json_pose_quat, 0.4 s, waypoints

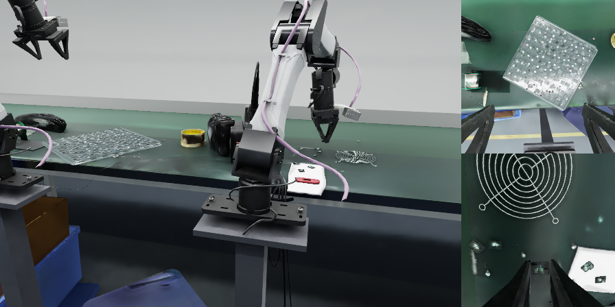R 415 -446 69, -2 -14 -99, -99 -16 4, 18. L 275 349 300, 46 -2 -89, -1 -100 2, 90. Camera -577 -409 337, 92 23 -32, 25 -97 0
{"right": {"position": [0.415, -0.446, 0.069], "rotation": [0.060, 0.759, -0.647, 0.039], "gripper": 0.018}, "left": {"position": [0.275, 0.349, 0.300], "rotation": [0.010, 0.972, -0.004, 0.235], "gripper": 0.090}}

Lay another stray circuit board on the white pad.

{"right": {"position": [0.313, -0.428, 0.074], "rotation": [0.040, 0.845, -0.530, 0.066], "gripper": 0.004}}
